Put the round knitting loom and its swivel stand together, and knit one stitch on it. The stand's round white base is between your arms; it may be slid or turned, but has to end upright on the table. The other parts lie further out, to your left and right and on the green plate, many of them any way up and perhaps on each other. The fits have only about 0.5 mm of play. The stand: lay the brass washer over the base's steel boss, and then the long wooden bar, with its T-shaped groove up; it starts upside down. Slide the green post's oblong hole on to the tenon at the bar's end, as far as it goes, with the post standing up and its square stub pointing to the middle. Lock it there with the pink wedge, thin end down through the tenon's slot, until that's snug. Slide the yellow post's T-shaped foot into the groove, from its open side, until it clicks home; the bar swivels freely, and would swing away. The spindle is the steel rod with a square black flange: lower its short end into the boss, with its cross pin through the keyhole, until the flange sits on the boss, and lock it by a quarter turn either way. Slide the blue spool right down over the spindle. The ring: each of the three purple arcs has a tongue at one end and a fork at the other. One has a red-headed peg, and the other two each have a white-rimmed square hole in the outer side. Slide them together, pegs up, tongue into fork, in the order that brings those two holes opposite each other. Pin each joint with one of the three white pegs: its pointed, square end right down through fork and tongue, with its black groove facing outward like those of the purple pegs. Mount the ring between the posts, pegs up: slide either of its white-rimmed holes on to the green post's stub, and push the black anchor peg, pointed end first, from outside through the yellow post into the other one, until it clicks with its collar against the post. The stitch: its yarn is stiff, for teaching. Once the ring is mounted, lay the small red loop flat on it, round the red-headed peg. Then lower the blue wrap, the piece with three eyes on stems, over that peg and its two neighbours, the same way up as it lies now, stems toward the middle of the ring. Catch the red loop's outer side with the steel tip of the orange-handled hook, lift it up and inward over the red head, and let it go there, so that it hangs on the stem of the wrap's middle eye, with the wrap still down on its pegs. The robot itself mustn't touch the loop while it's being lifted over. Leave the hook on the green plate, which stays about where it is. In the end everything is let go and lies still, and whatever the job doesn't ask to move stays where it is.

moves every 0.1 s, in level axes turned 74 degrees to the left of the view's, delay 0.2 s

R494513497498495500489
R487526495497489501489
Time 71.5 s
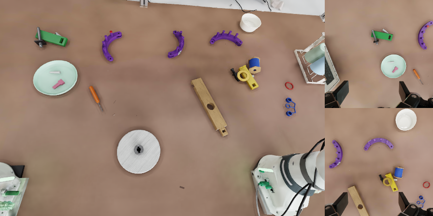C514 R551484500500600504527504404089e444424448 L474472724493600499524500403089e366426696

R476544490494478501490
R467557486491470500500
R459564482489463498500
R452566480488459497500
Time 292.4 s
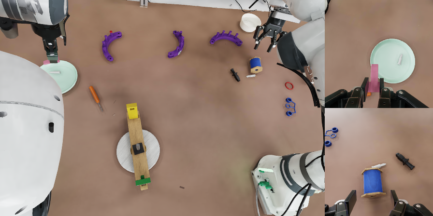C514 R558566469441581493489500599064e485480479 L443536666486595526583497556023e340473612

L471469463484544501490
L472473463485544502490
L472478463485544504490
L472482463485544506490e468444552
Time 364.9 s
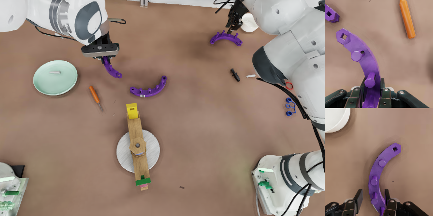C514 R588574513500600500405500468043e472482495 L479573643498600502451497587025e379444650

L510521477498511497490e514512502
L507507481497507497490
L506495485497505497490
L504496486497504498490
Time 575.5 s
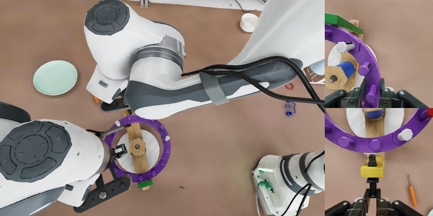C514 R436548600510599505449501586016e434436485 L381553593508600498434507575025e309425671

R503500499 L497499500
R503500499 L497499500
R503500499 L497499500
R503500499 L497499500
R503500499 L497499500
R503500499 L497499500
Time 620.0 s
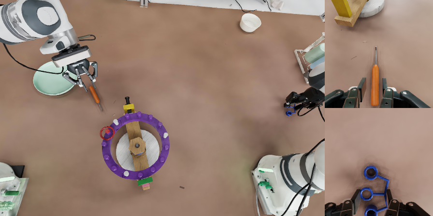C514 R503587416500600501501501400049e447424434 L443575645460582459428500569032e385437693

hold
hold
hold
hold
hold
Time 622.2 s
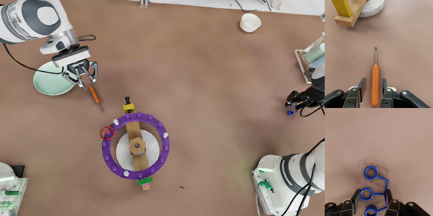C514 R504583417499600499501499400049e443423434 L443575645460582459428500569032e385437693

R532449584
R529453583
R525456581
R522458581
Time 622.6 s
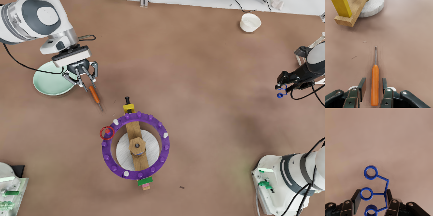C514 R515571442500600501502501400049e434420437 L443575645460582459428500569032e385437693

R519459583498502500490
R516459585499503500490
R513461586499503500490
R511464586499503500490
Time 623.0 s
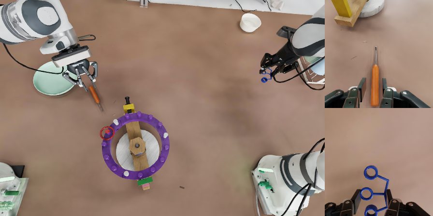C514 R520561468501600501502501400049e433420441 L443575645460582459428500569032e385437693

R508468587499503501490
R506470588499503501490
R503472589499503502490
R500472590499503501490
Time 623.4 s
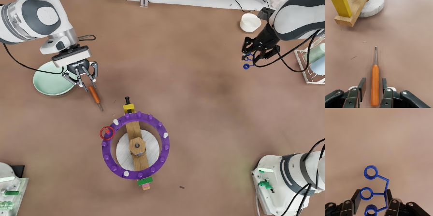C514 R521551495502600501502500400049e433421446 L443575645460582459428500569032e385437693

R496473590498503501490
R493472589498503501490
R488473587498503500490
R486473585497503500490
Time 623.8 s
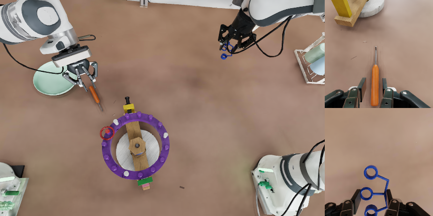C514 R519545520501600501501501400049e437422452 L443575645460582459428500569032e385437693

R481474582497503499490
R478474581496503498490
R472475578496502498490
R467476576496502498490
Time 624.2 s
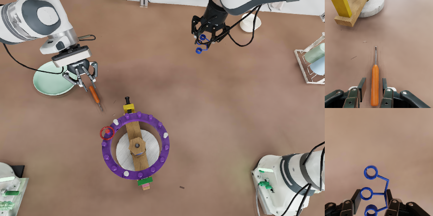C514 R509539551499600502500502400049e442426462 L443575645460582459428500569032e385437693

R461477573496503497490
R458478570497503497490
R452479565497503497490
R447480560497503497490
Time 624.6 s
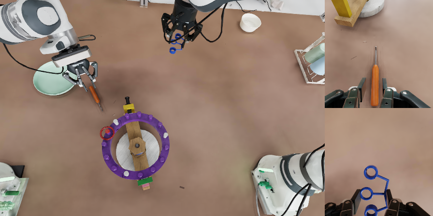C514 R494534575498600501500501400049e443431471 L443575645460582459428500569032e385437693

R442482554497503496490
R438483550497503496490
R434485542497503495490
R431486536497503495490
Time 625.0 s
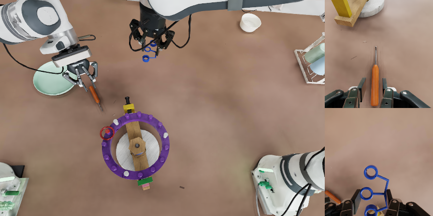C514 R473531593497600501499501400049e441435480 L443575645460582459428500569032e385437693

R428488527497503495490
R426489521498503495490
R425491512498503495490
R424493505498503495490
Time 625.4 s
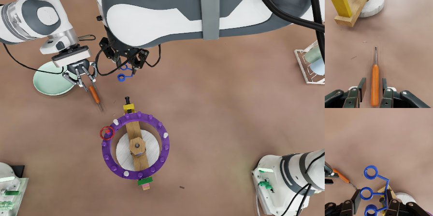C514 R447530604497600499499499400049e435438487 L443575645460582459428500569032e385437693

R425496494499503495490
R425499486499503495490
R434502477499503494490
R443503471500503494490
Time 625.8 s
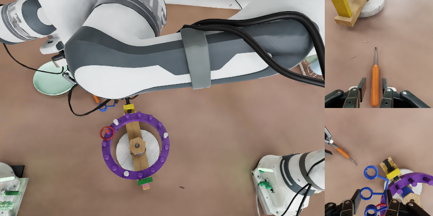C514 R418531606497600498498498400049e428439489 L443575645460582459428500569032e385437693

R466506474501503493490
R485508479502503493490
R503503487503502494490e499489486
R512497492503502494490e502491488
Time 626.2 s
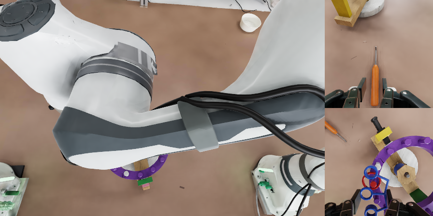C514 R397536601496600495498495400049e422438489 L443575645460582459428500569032e385437693

R515491496503502495490
R515488497502503495490
R514487498502502495490
R512488497502502494490
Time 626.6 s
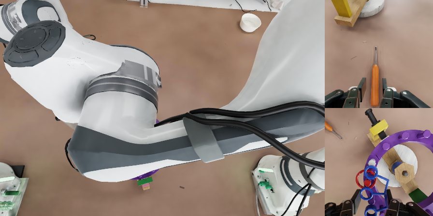C514 R395540598497600495498495400049e422437488 L443575645460582459428500569032e385437693

R509489496502502495490
R506492495501501497490
R504496496
R503500498
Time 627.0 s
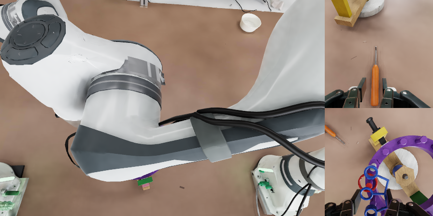C514 R397537598501600497496497400049e422436487 L443575645460582459428500569032e385437693

R502502500
R501503501
R500502502
R499501503
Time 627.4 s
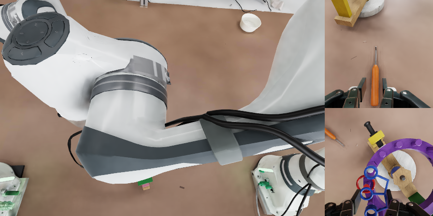C514 R398536597502600498495498400049e422434485 L443575645460582459428500569032e385437693

R498501503
R498501503
R498501503
R498501503
R498501503
R498502505
R498504507500500499490
R498505507
R497505507
R497505506
R498504506
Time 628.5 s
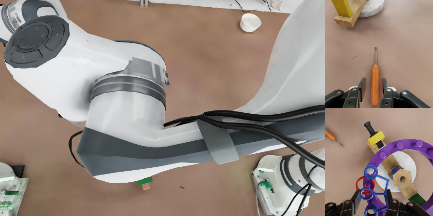C514 R399537597503600497496497400049e422435486 L443575645460582459428500569032e385437693

R498504506
R499504506
R499503505
R499502505
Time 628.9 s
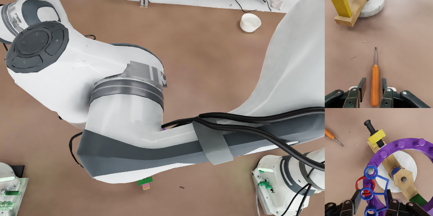C514 R398539597503600497496497400049e422436486 L443575645460582459428500569032e385437693

R499501505
R499500505
R499500505
R499500505
R499500504
R499500503
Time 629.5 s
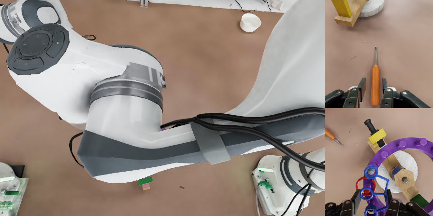C514 R398540598503600497496497400049e422436487 L443575645460582459428500569032e385437693

hold
hold
hold
hold
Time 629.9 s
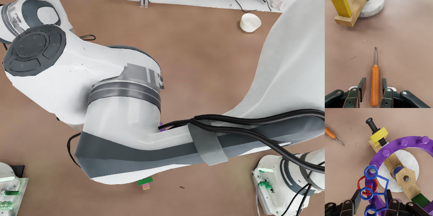C514 R398540599503600497495498400049e422436487 L443575645460582459428500569032e385437693

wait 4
R501500499
hold
R501501499
hold
R500502499
R500502499
R500503499
R500504499
R500504499
R500505499
R500505499
R500505500
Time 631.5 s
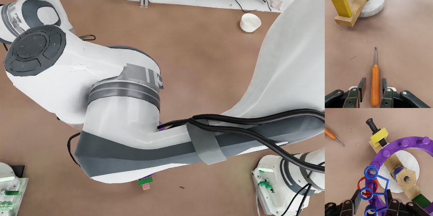C514 R398540599503600497495497400049e422437488 L443575645460582459428500569032e385437693

R500505500
R500506500
R500506500
R500506499
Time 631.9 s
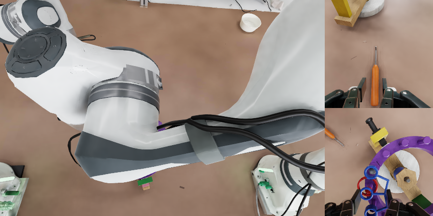C514 R398541599503600497495497400049e422437488 L443575645460582459428500569032e385437693

R500506499
R501505499
R501505499
R501504499
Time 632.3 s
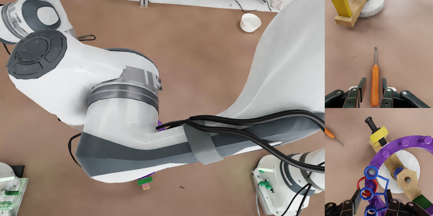C514 R398542599503600497495497400049e422437488 L443575645460582459428500569032e385437693

R501504499
R501504499
R501504499
R500503498
R500502498
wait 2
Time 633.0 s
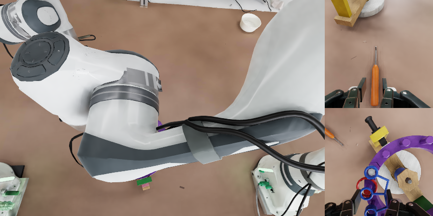C514 R398543599503600497495497400049e422437488 L443575645460582459428500569032e385437693

R500498499
R500498499
R500498499
R500498499
R500498499
R500498499
R500498499
R500501500497500498490
R500504501494500496490
R500506501494500496490
R499508503495500498490
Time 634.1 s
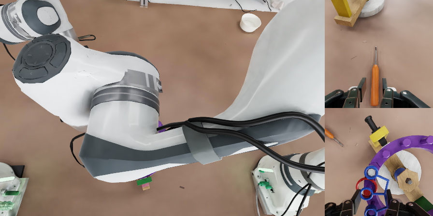C514 R398543599504600497495497400049e422437489 L443575645460582459428500569032e385437693

R499510505496500499490
R501510504497500500490
R501510504
R500509504
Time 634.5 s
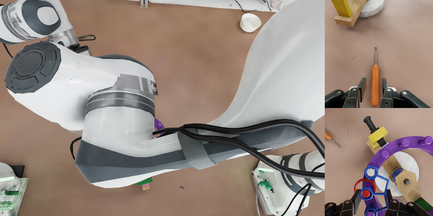C514 R398544598506600494495495400049e421438490 L443575645460582459428500569032e385437693

R500508504
R500508505
R500507505
R500506505
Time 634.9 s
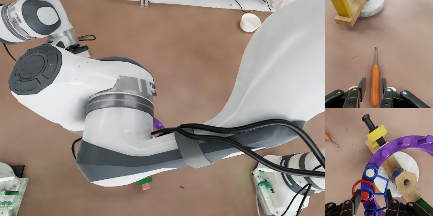C514 R398546598506600493495494400049e421439491 L443575645460582459428500569032e385437693

R500505505
R500504506
R500504506
R500504505
R500503504
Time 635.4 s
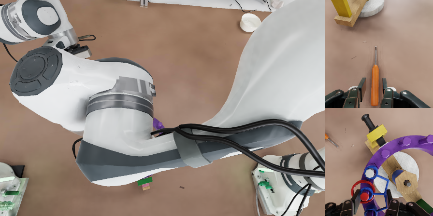C514 R398547598506600493495494400049e421439491 L443575645460582459428500569032e385437693

R500501502
hold
R500498500
R500498499
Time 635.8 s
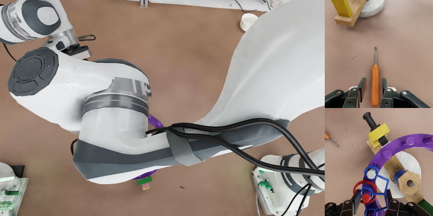C514 R398548599506600493495493400049e421441493 L443575645460582459428500569032e385437693

hold
hold
hold
R500499499500500500520
R500499499500500500520
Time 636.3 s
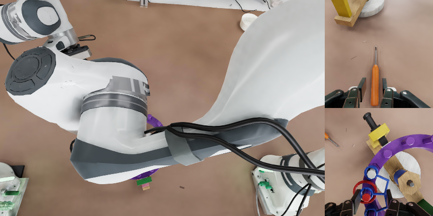C514 R398548599506599492495492400049e421441493 L443575645460582459428500569032e385437693

R500499499500500500520
R500499499500500500515
hold
hold
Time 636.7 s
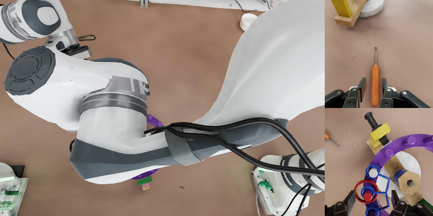C514 R398548599506600492495493400068e421441493 L443575645460582459428500569032e385437693

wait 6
R500484500
R498468501
R516454505501493501460
R533446509502486502460
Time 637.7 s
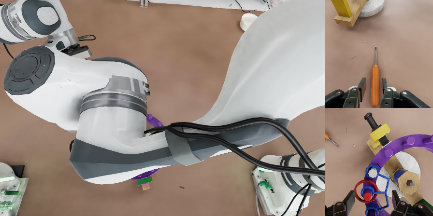C514 R398547599507599492495492400069e421441492 L443575645460582459428500569032e385437693

R558459510503475505460
R577476511503468507460
R584504509502465508466
R580525508502464510474
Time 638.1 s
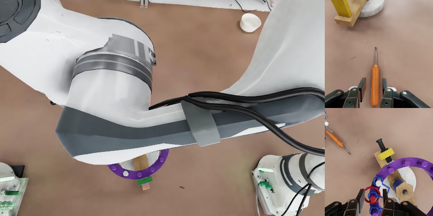C514 R410532602509600495510495401032e424438489 L443575645460582459428500569032e385437693

R559544507502469510488
R540557505502475509500
R513557504502484508500
R494552502502490506500
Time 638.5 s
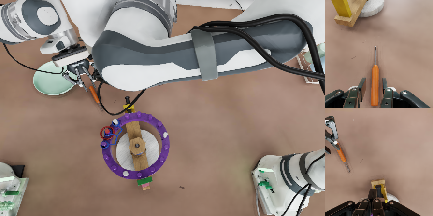C514 R438537603506600498542496410002e433438488 L443575645460582459428500569032e385437693

R487533503502494504500
R488516503502496503498
R494504504502497502498
R497500504503497501498
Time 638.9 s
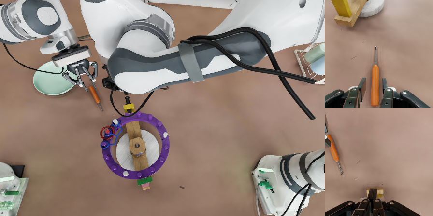C514 R439552602501600497550497414003e437442491 L443575645460582459428500569032e385437693

R498500504503497501498
R498500504503497501498
R499501502
hold
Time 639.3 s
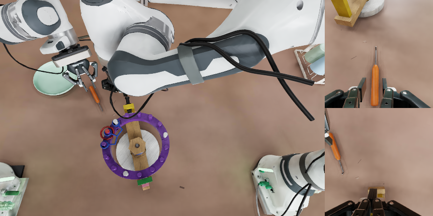C514 R438552603501600499551498414003e437443491 L443575645460582459428500569032e385437693

hold
hold
hold
hold
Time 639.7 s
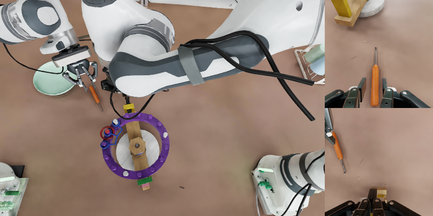C514 R438552604500600500553500415003e437443491 L443575645460582459428500569032e385437693

hold
hold
hold
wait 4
R499500498
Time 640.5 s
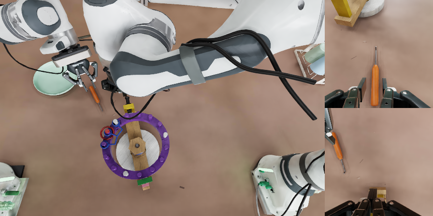C514 R438552603500600500553500415003e437442491 L443575645460582459428500569032e385437693

R498500496500501500498
R497500495
R496499496
R496499496
R495499497
R495499498
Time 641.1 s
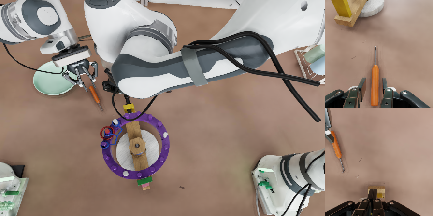C514 R438552602501600500553500415003e437441490 L443575645460582459428500569032e385437693

R495500499
R495500499
R495500499
R494500499
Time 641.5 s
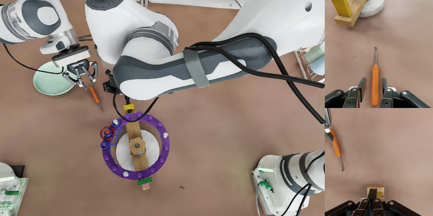C514 R437552601501600500554500416003e437441489 L443575645460582459428500569032e385437693

R494500499
R494500498
R493500498500503501498
R493500498500503501498
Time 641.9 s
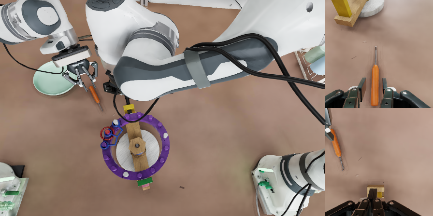C514 R437552601501600500554500416003e437441489 L443575645460582459428500569032e385437693

R493500498499503501498
R495500499499503501498
R496500500499503501498
R499500501499502501498
R501500503
R502500504
R503500505
R503500505
